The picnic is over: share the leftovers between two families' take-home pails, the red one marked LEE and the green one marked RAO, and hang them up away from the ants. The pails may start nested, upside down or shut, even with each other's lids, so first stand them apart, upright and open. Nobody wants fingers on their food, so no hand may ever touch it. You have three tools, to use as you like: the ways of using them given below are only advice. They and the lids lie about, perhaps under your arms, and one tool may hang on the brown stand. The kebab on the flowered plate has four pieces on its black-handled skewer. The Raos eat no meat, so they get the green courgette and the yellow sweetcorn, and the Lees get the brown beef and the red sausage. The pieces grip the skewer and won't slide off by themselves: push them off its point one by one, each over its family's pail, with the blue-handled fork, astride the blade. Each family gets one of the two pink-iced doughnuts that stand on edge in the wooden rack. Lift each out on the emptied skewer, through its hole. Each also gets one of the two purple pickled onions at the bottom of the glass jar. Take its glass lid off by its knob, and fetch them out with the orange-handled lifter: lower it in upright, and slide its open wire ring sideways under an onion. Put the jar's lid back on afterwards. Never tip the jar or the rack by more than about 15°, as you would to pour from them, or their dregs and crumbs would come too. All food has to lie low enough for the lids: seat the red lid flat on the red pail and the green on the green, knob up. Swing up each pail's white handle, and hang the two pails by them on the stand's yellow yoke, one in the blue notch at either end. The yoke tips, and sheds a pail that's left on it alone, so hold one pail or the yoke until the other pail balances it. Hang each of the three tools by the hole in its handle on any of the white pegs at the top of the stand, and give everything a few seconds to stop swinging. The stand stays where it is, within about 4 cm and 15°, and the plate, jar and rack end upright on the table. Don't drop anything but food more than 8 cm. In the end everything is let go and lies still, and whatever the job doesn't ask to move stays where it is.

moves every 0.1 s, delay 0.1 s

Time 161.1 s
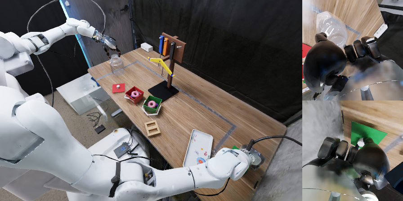C549 R611670303521598495404520478023e481609269 L419644503496600507590501544070e331583437

R452492539500495499490 L508478480502509498496
R450492540500495499490 L512501461502517498495e497509495
R451488540500494499490e470516487 L511521447500520499490e499515494
R451488541500494499490e473512487 L514521448500520498492
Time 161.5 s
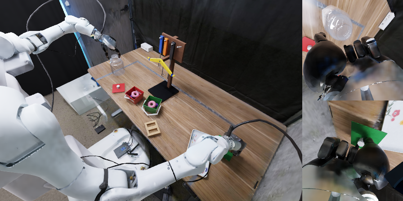C549 R592666318521598497406520472023e468618267 L421641492496600508596501528070e330583436

R449491542500494499490 L513521449500520498493
R448491544501494499490 L514522448500520498495
R448491543500494500490 L514523447500520499493e502504499
R449490542500494500490 L514522446499521498495e502500501
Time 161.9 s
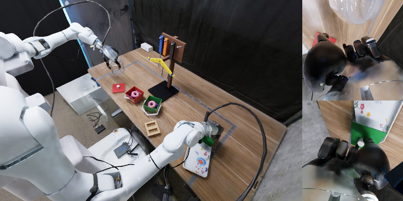C549 R572663334522598498408520465023e458623264 L424653471499600509600501500057e330589434

R449490543501494499490 L512524447500521499500
R449491543501494499490e484506500 L513525446499521499500
R448491543500494500490e487504502 L513513462499514498500
R448491543500494500490 L510502480499507498500e500488506
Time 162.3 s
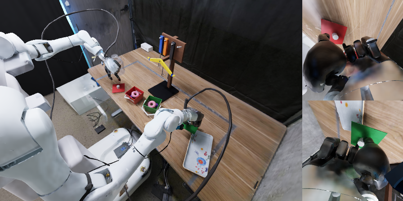C549 R552659351522598500411520459023e450626266 L427665450501600508596501472053e332591434

R447490545501493500490 L507497496501502498500e496480509
R447491544501493500490 L503498500
R448491543501494500490 L503497499
R447491544500494500490 L504495501
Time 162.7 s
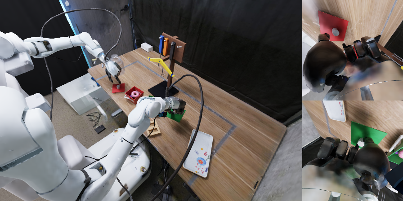C549 R532656368522598501415520451023e445629271 L428666446502600508595501468053e332588435

R448490544500494500490 L504494502e500490505
R449489544501494500490 L505494502e500489505
R456491537501495500490e492502517 L503497502
R462492532501495500490e494502515 L502498499
